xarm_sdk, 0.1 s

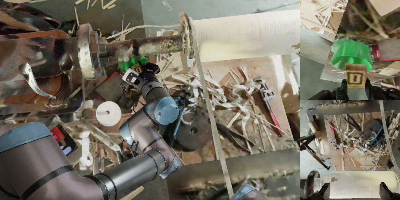R 372 -463 442, 50 -1 -87, 2 100 0, 88. L 649 -9 91, 80 26 -54, -39 91 -15, 33. Camera 123 -5 1153, 34 -4 -94, -11 -99 0
right.set_servo_cartesian([372.5, -462.5, 442.1, -179.7, 30.1, 179.0])
right.set_gripper_position(850)
left.set_servo_cartesian([649.2, -8.6, 91.5, -164.3, 56.1, -143.5])
left.set_gripper_position(324)

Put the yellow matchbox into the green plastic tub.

left.set_servo_cartesian([682.1, -9.5, 50.1, -179.1, 54.4, -160.7])
left.set_gripper_position(0)
